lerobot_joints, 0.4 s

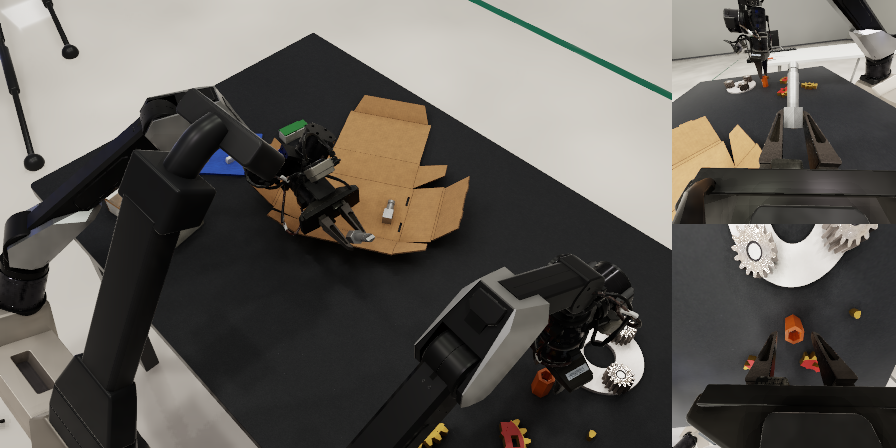R joints -13 117 -121 60 3 8, 460 -396 56, 14 -4 -99, -30 -95 0, 47. L joints -28 123 -85 -33 -70 38, 401 -32 114, -16 -99 -1, -98 16 -9, 22. Camera -106 -516 964, 45 47 -76, 72 -69 0
{"right_j1.pos": -13.3, "right_j2.pos": 117.5, "right_j3.pos": -121.3, "right_j4.pos": 59.6, "right_j5.pos": 3.4, "right_j6.pos": 8.2, "right_grip.pos": 48, "left_j1.pos": -28.3, "left_j2.pos": 122.6, "left_j3.pos": -84.9, "left_j4.pos": -32.9, "left_j5.pos": -69.6, "left_j6.pos": 37.9, "left_grip.pos": 23}

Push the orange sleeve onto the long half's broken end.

{"right_j1.pos": -12.8, "right_j2.pos": 118.1, "right_j3.pos": -117.3, "right_j4.pos": 55.3, "right_j5.pos": 3.1, "right_j6.pos": 9.0, "right_grip.pos": 46, "left_j1.pos": -28.3, "left_j2.pos": 122.6, "left_j3.pos": -84.9, "left_j4.pos": -32.9, "left_j5.pos": -69.6, "left_j6.pos": 37.9, "left_grip.pos": 0}
